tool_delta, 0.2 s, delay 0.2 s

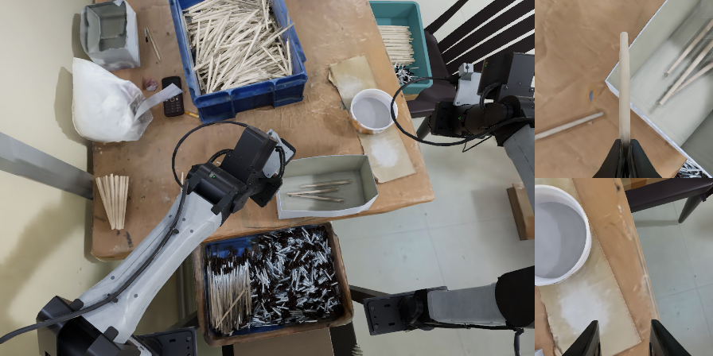R 388 593 317, 5 89 45, 99 1 -11, 32. L -3 629 195, 31 89 34, 75 -1 -66, 6. Camera 760, 0 96 29, 100 0 0

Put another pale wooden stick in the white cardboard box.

R500500500500500500500 L545552515478503541494
